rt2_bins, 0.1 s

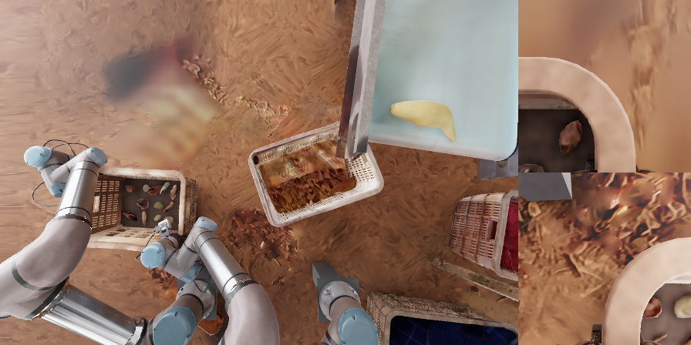R 235 382 244, 4 6 -100, 7 100 6, 25. L 550 806 248, -6 3 -100, 100 -7 -6, 24. Camera 421 -38 1290, 10 6 -99, -2 -100 -6

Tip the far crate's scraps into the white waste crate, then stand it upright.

0 140 114 142 122 121 135 255 128 122 139 122 121 135 254
